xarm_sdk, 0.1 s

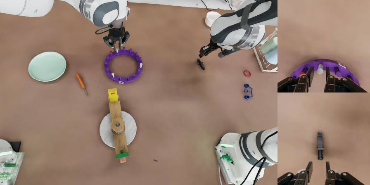R 506 -456 68, 9 4 -100, -40 92 0, 32. L 538 40 58, 1 1 -100, 38 -92 -1, 29. Camera -3 7 706, 38 -11 -92, -4 -99 10
right.set_servo_cartesian([506.0, -456.4, 68.1, 180.0, 5.6, -156.6])
right.set_gripper_position(306)
left.set_servo_cartesian([538.3, 40.3, 58.3, -179.6, -0.6, 22.3])
left.set_gripper_position(277)

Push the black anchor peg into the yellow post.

right.set_servo_cartesian([505.8, -456.4, 67.9, 180.0, 5.6, -156.6])
right.set_gripper_position(302)
left.set_servo_cartesian([538.4, 40.2, 48.1, -179.8, -0.9, 22.4])
